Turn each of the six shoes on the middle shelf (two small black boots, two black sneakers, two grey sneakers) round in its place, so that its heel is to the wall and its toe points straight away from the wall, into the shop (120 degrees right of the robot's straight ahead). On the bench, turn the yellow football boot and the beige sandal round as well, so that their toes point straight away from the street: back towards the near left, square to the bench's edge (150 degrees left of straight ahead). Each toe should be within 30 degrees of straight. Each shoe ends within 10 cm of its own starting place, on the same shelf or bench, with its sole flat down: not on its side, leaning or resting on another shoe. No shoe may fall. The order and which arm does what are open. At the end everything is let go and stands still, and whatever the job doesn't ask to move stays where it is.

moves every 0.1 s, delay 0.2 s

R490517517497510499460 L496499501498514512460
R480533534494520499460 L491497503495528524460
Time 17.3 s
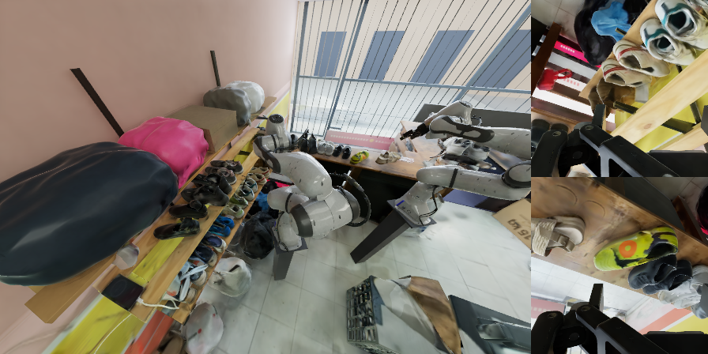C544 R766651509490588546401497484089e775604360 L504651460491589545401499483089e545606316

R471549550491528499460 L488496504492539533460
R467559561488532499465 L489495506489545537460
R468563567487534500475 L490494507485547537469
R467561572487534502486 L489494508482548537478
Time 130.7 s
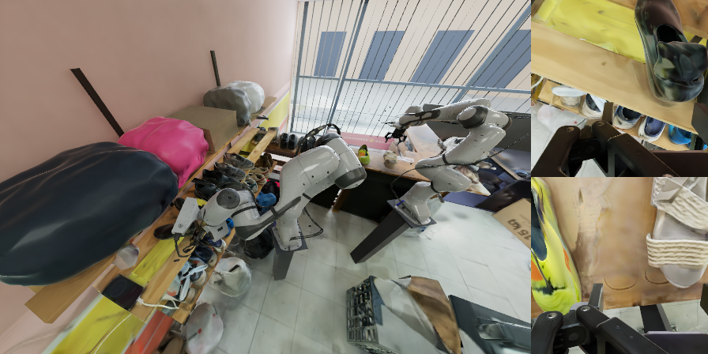C544 R796694562500600500587500451089e792587449 L419664330440580510503490599076e566587360

L500500503
hold
hold
hold
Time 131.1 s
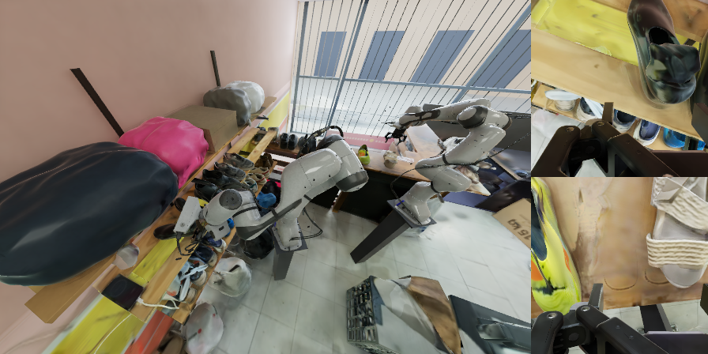C544 R796694562500600500587500451089e792587449 L419664332438578512504488599076e568588358

hold
hold
L486506504501497507512
L472511509503494514512
L457522517505492509510
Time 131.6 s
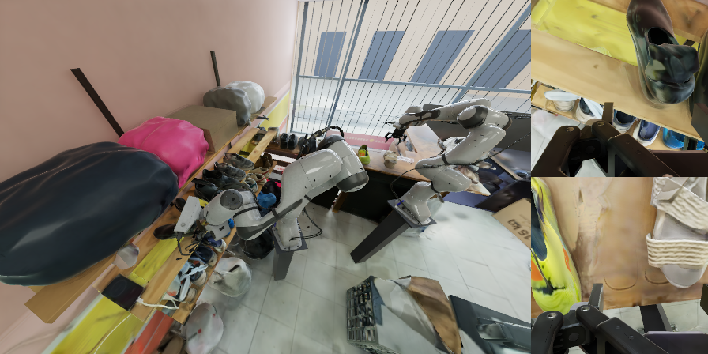C544 R796694562500600500587500451089e792587449 L419664332437577511504488599077e567588357

L447531523507492501500
L441534522507492493500
L435533517505491490500e399473519
L438533510503490497500e404482511
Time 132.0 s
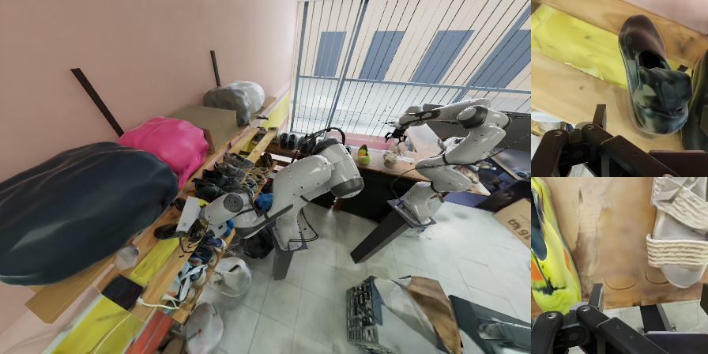C544 R796694562500600500587500451089e792587449 L409669339430570513500482598088e559587351

L445529504500491503500
L460528499497493505500
L472531497497497500500
L480532497498501493500
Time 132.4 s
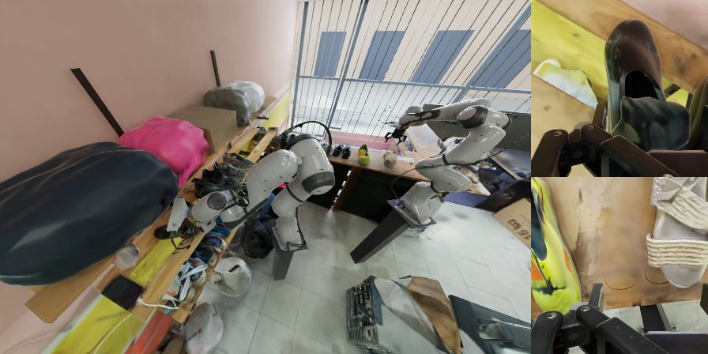C544 R796694562500600500587500451089e792587449 L393678345430571511491475596088e536582350

L483529495499503488500
L483526494499504485500
L485514493498503489500
L488503494497501494500
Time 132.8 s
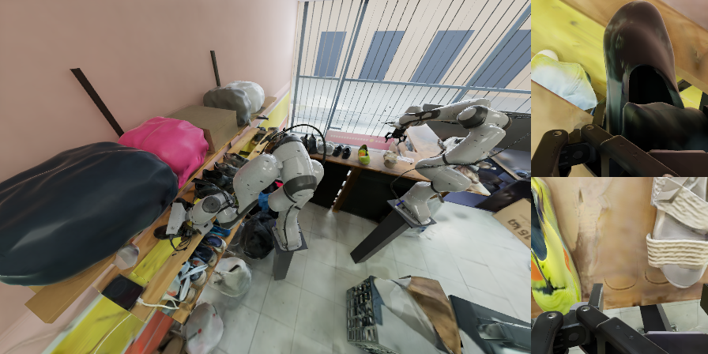C544 R796694562500600500587500451089e792587449 L389689347435575513489475596088e523583349

L495500496498500496500
L498499497
L498498496
L498497496
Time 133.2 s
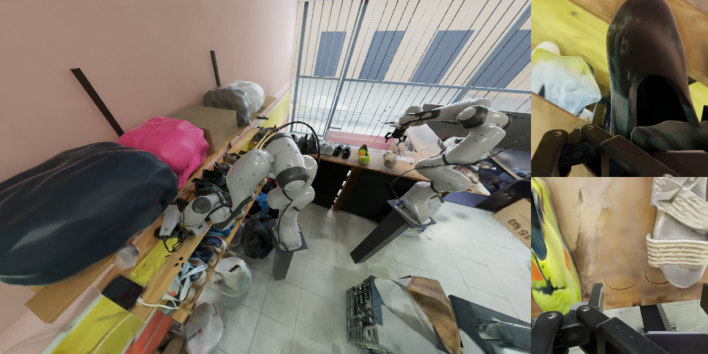C544 R796694562500600500587500451089e792587449 L386692347440579512490477597088e517582354

L498497497
L498497498
L499498499
hold
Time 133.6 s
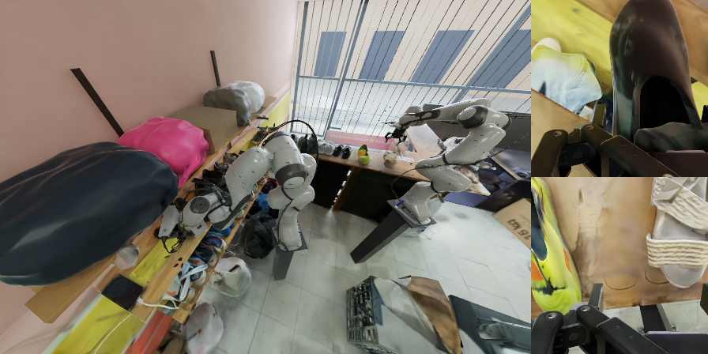C544 R796694562500600500587500451089e792587449 L386692346441580512488476596088e517582356

hold
hold
hold
hold
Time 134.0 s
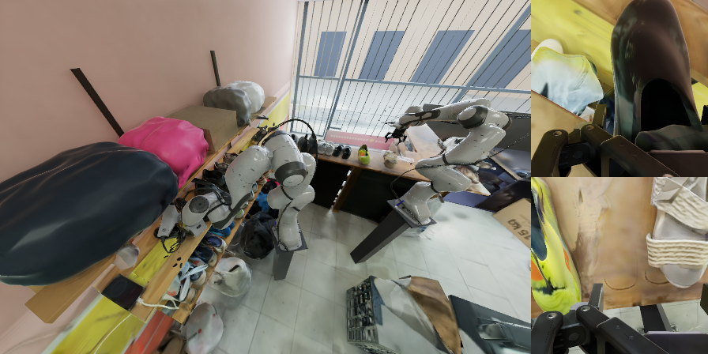C544 R796694562500600500587500451089e792587449 L385691346442580512488478597088e516582358

L500500501500500501460
L500500501500500501460
L500500501500500501460
L500500500500500501460
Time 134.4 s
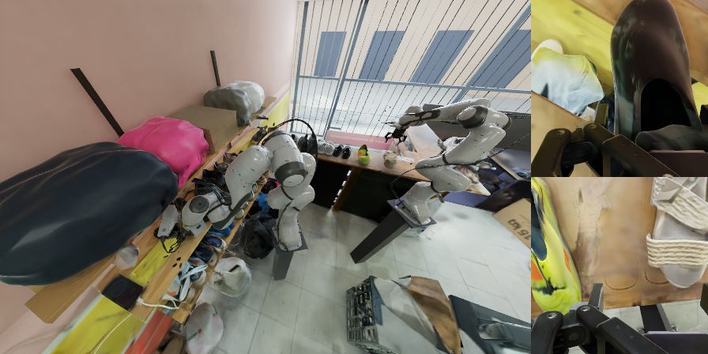C544 R796694562500600500587500451089e792587449 L385691346442580512489478597081e516582358

L501501500500500500460
L501501500500500500460
L501501500500500500460
hold
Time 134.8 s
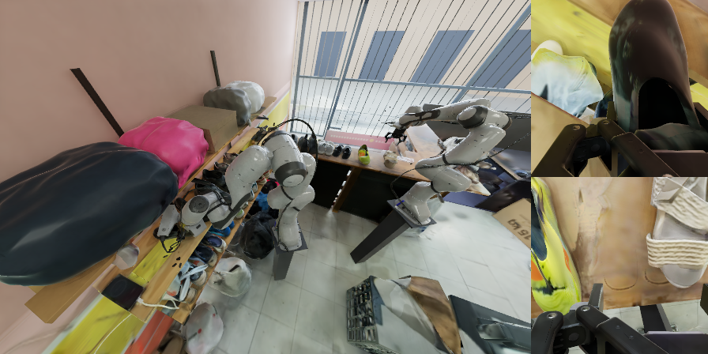C544 R796694562500600500587500451089e792587449 L385691346441580512489478597069e516582358

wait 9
L515496498501502496490
L530491497501504493490
L548491489501511486490e542493504
L560491480500518480490e546495499
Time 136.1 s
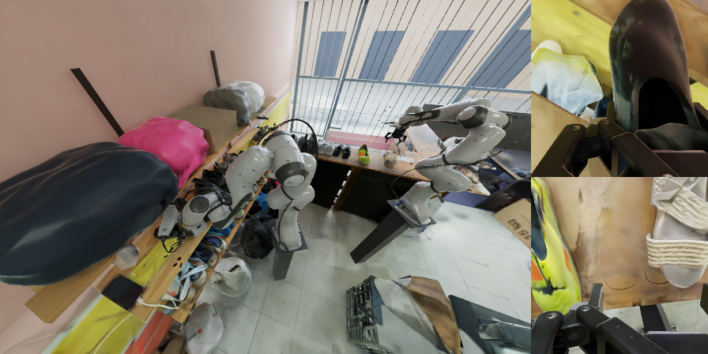C544 R796694562500600500587500451089e792587449 L386691346442580512489477597069e518581357

L571492472500523476490e547498493
L578494467499525475490
L579494466499524477490
L577497470498525478490
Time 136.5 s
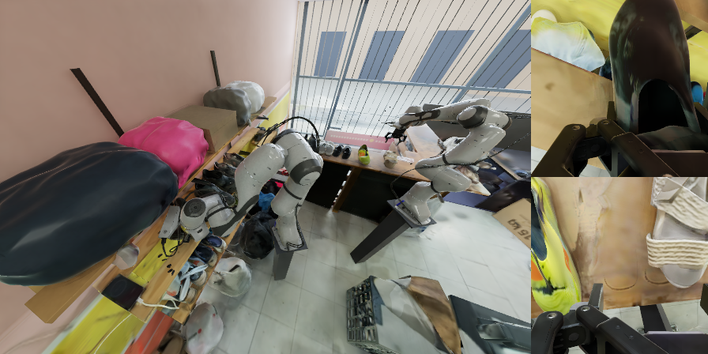C544 R796694562500600500587500451089e792587449 L402690342459589520504480598069e528580358

L579501473496523478490
L581503474495521478490
L584494473494516480490
L586484471495512483490
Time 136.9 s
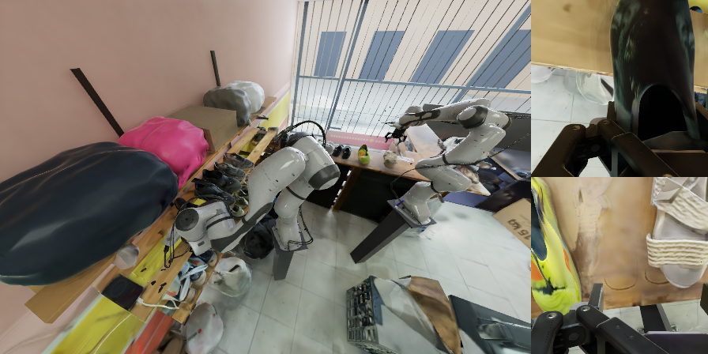C544 R796694562500600500587500451089e792587449 L424689332482595525525479595069e540581354

L571474473494525491490
L556468477495540498490
L531470487495553505490
L512475493495560507490
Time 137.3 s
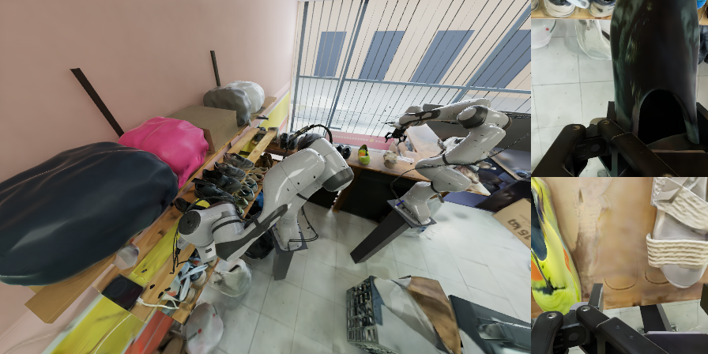C544 R796694562500600500587500451089e792587449 L446686323500598521543481589069e551584353

L500481497494563508490
L494487499492564508490
L491493499491565507490
L491496499490565506490
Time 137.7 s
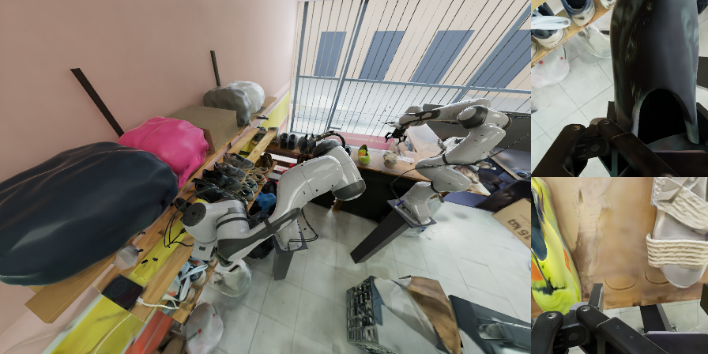C544 R796694562500600500587500451089e792587449 L450679321500599514587493549069e562589348

L493500501489565505490
L494501503488565505490
L494503505488565503490
L494504506488565503490e513524473
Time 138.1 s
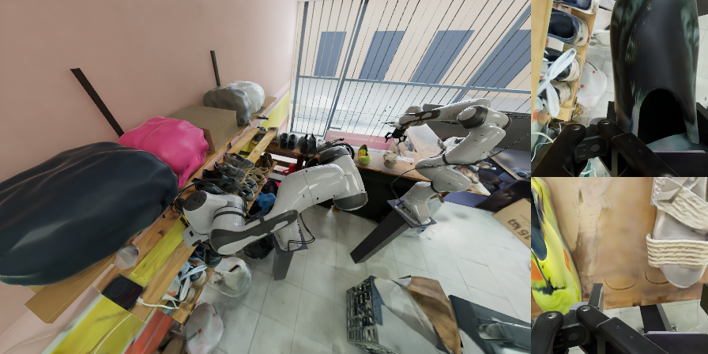C544 R796694562500600500587500451089e792587449 L446678321497600503598503483069e565593342

L494505507487565502490
L493505507487565502490
L493503508487565505490
L493502509487565507490
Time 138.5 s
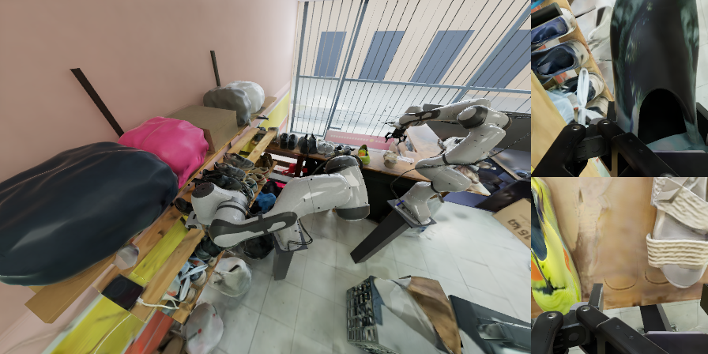C544 R796694562500600500587500451089e792587449 L444679322492599492565499424069e569599336

L490501512488565511490
L486500514489564514490
L464502522493551518490
L444503528497537520490
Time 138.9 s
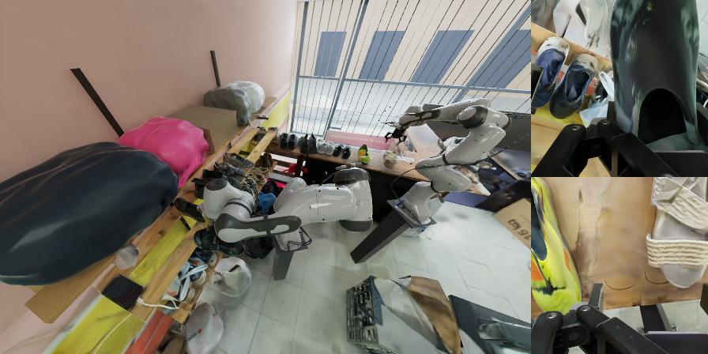C544 R796694562500600500587500451089e792587449 L442679325478597486503487401069e575608330

L431505531501523519490e465517460
L425507532504513517490
L427509527504507514490
L429510518505503513490
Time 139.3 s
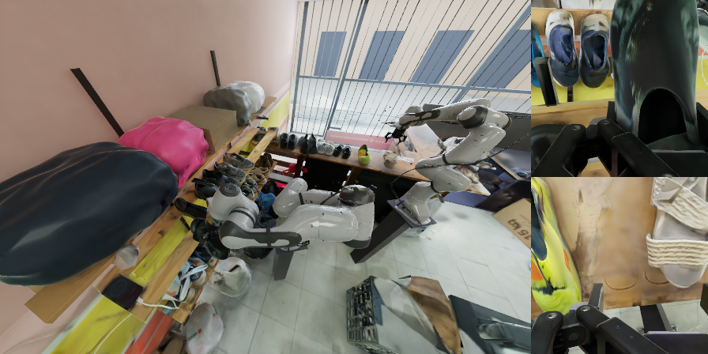C544 R796694562500600500587500451089e792587449 L428679333454589496469480407069e576619321

L432510512504500512490
L434510508504499512490
L437510507504498512490
L437509508504498512490e436489488
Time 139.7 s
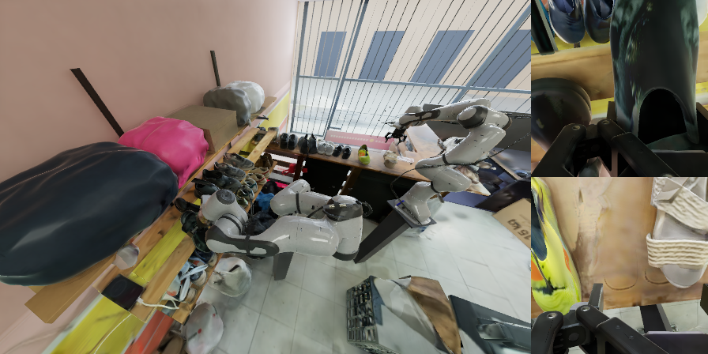C544 R796694562500600500587500451089e792587449 L410681342440579507463480409069e563621312

L438508509504498511490e435492490
L439508509504498509490
L442508508502498507490
L445508507502497505490
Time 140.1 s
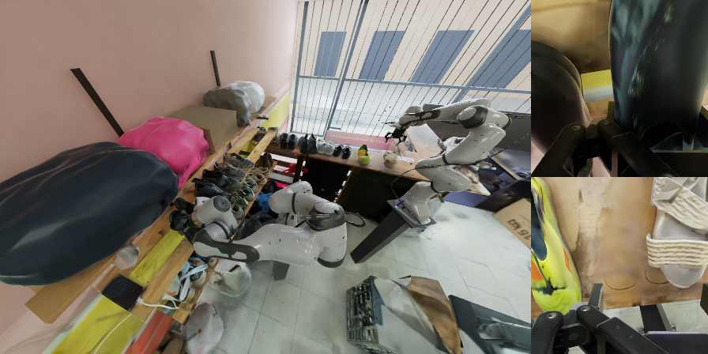C544 R796694562500600500587500451089e792587449 L395683347430570512464480409069e549622307

L457511503501496502490
L467514498500496501490
L477518494500496500490
L483520492500495499490
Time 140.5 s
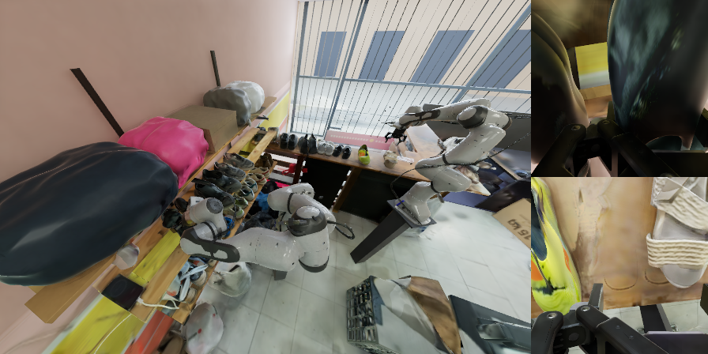C544 R796694562500600500587500451089e792587449 L383685351426566514464479409069e536624304

L487516491501495499490
L489512491501495499490
L490509491501496499490
L490508492501496499490
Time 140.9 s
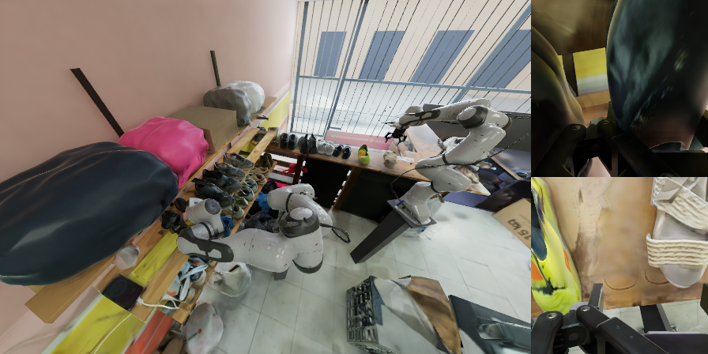C544 R796694562500600500587500451089e792587449 L381688352426566514464478409069e531624303

L490508492501496499490
L490508492501496499490
L491506492501496499490
L494503494
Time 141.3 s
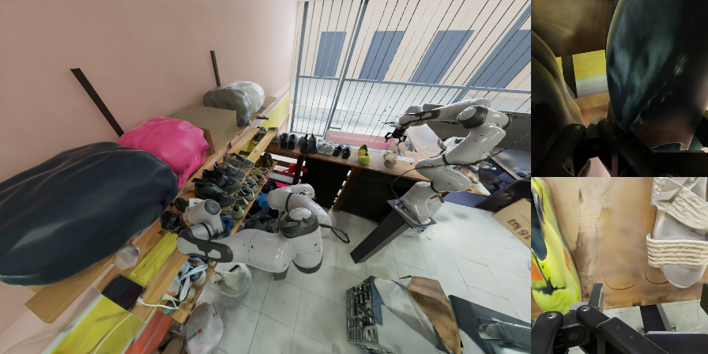C544 R796694562500600500587500451089e792587449 L380689351426566513465479409069e531625303

L496500495
L498499497
L500499498
hold
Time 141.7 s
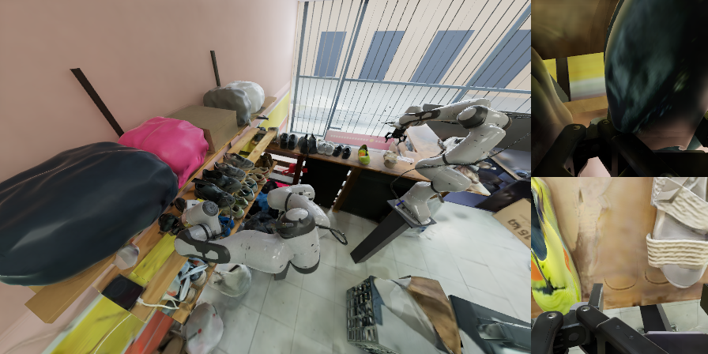C544 R796694562500600500587500451089e792587449 L378691350426567512467480408069e529625303

hold
hold
hold
hold
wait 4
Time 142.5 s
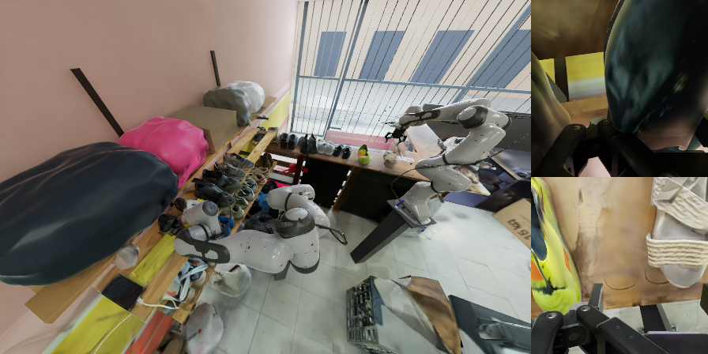C544 R796694562500600500587500451089e792587449 L378691350426567512467480408069e528625303

hold
hold
hold
hold
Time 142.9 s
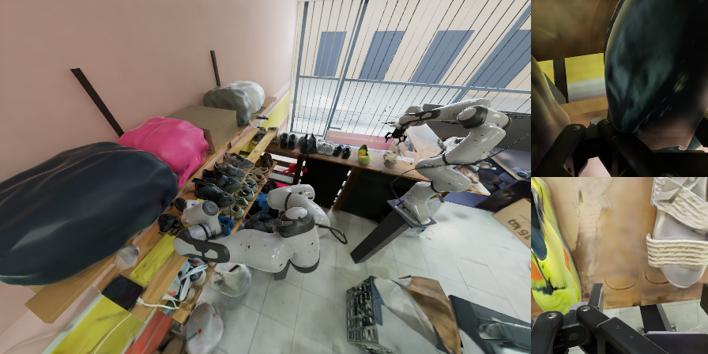C544 R796694562500600500587500451089e792587449 L378691349426567511467479408069e528624304

L501499501500500500519
L501499501500500500519
L501499501500500500519
L501499500500500500513
L501501500500500500505
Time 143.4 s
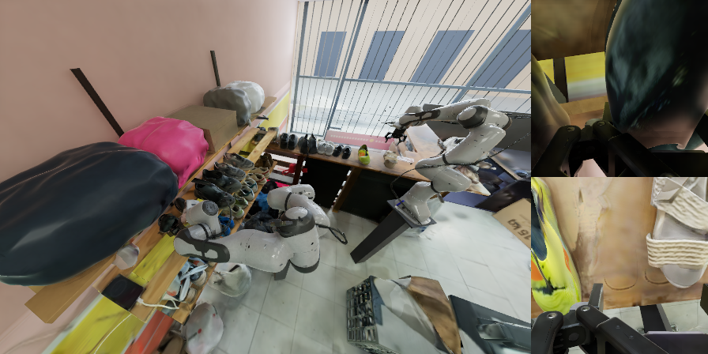C544 R796694562500600500587500451089e792587449 L378690350426567511467479408079e528624304

L502503499
L502503500
L502503500
L501503501
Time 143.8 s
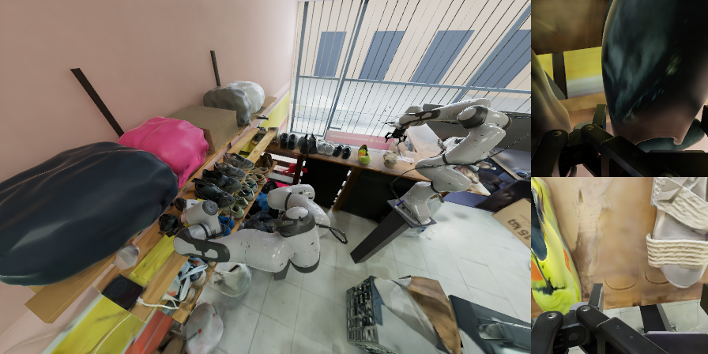C544 R796694562500600500587500451089e792587449 L378690349426566511467479408088e529624304

L501503501
L501502501
L500502500
L509493498
L519485496
L533471494
L545459493
L557455489499502500500
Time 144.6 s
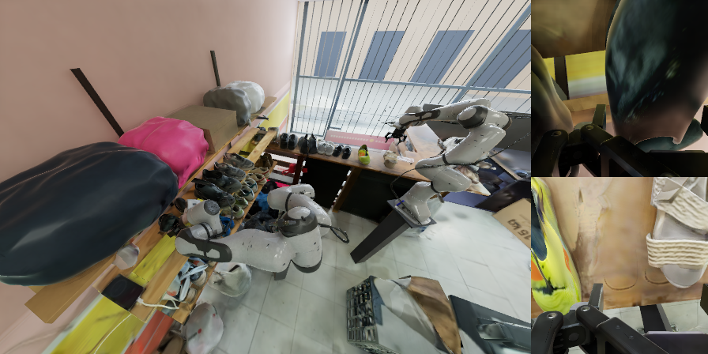C544 R796694562500600500587500451089e792587449 L380688349426566511468480408088e532623304

L565456487499502501500
L572461484500503504500
L575465483501504506500
L577465483501504502500
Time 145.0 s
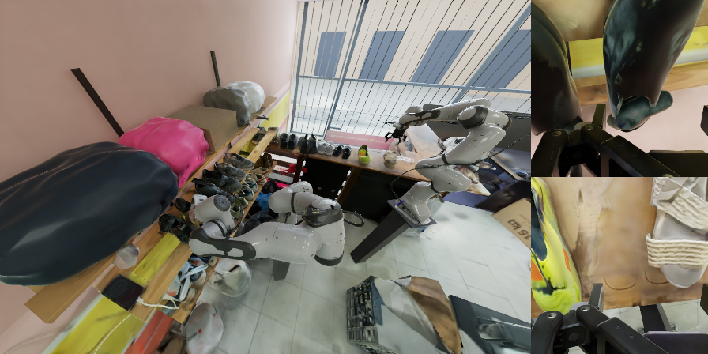C544 R796694562500600500587500451089e792587449 L395675345425565510469480407088e551619309

L578463484500503497500
L557470493500504497500e569541527
L534478503500505499500
L515489511501506500500
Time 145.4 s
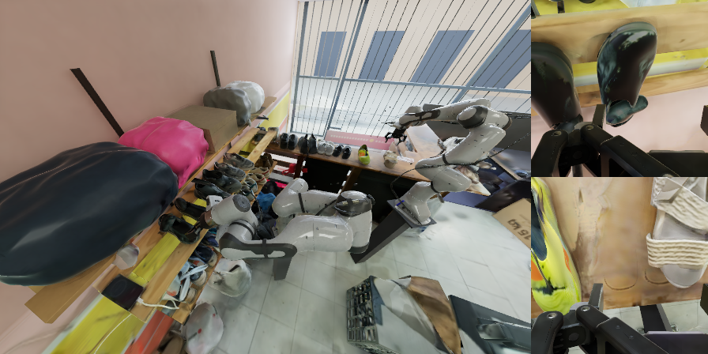C544 R796694562500600500587500451089e792587449 L416667336426567508471479406088e577623319

L503495514501506500500
L499496513501506500500
L499496510501505500500
L499496506501504500500
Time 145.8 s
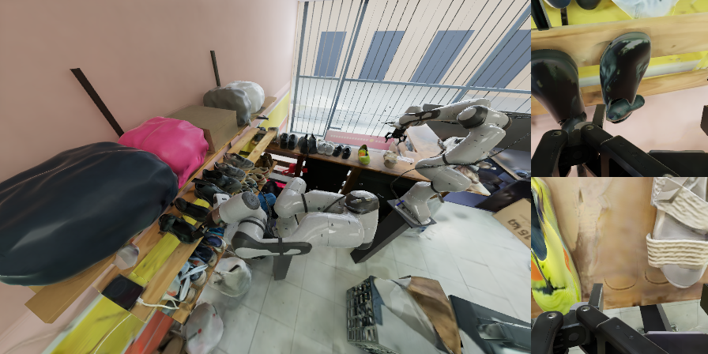C544 R796694562500600500587500451089e792587449 L422664336426567508471479407088e586628324

L500496502
L500496499
L500497497
L499498497
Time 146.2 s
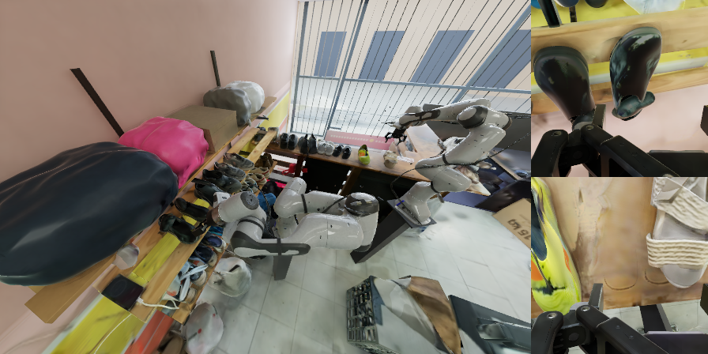C544 R796694562500600500587500451089e792587449 L422663338427567512467480408088e586629323

L499500497
L499501498
hold
hold
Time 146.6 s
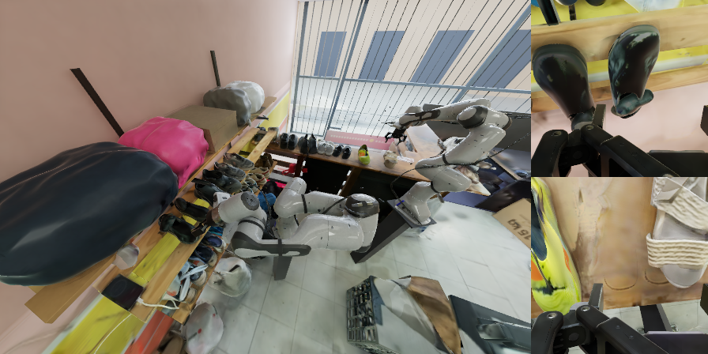C544 R796694562500600500587500451089e792587449 L422662338426566512467480408088e586630322

hold
hold
hold
hold
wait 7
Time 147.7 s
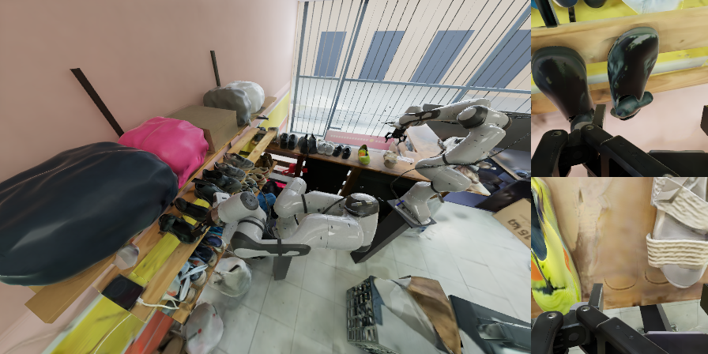C544 R796694562500600500587500451089e792587449 L422663337427567512467479408088e586630322

done
